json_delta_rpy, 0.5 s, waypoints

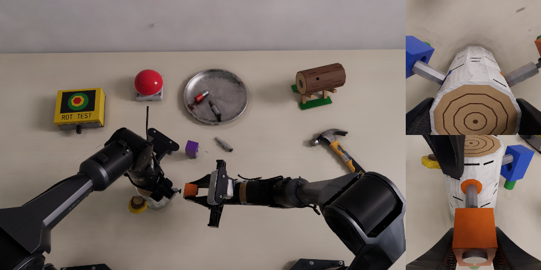R 217 29 83, 14 89 -43, 99 -16 0, 28. L 231 129 115, 0 -1 -100, -63 -78 0, 70. Camera 1 1 876, 43 0 -90, -2 -100 0

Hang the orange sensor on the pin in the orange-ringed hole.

{"right": {"position": {"x": -1.0, "y": 5.4, "z": 0.9}, "rotation": {"roll": 0.1, "pitch": -0.2, "yaw": 0.0}, "grip": 0.17}, "left": {"position": {"x": 0.0, "y": 0.1, "z": 0.0}, "rotation": {"roll": 0.0, "pitch": 0.0, "yaw": 0.1}, "grip": 0.50}}
